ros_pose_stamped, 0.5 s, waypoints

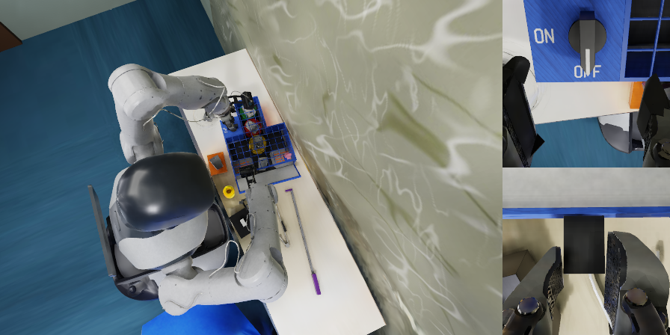R 327 5 92, 2 23 -97, 100 -6 1, 25. L 324 314 183, 20 -2 -98, -6 -100 1, 60. Camera 227 -186 1360, 9 23 -97, 94 -33 1
right_pose: {position: {x: 0.3273, y: 0.0045, z: 0.0915}, orientation: {x: -0.724, y: -0.680, z: -0.086, w: 0.076}}
right_gripper: {position: 0.0252}
left_pose: {position: {x: 0.3240, y: 0.3138, z: 0.1832}, orientation: {x: 0.994, y: -0.031, z: 0.103, w: 0.006}}
left_gripper: {position: 0.0595}

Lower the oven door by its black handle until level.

right_pose: {position: {x: 0.3256, y: -0.0175, z: 0.0360}, orientation: {x: -0.723, y: -0.673, z: -0.113, w: 0.107}}
right_gripper: {position: 0.0098}
left_pose: {position: {x: 0.3238, y: 0.3139, z: 0.1832}, orientation: {x: 0.994, y: -0.031, z: 0.103, w: 0.006}}
left_gripper: {position: 0.0597}
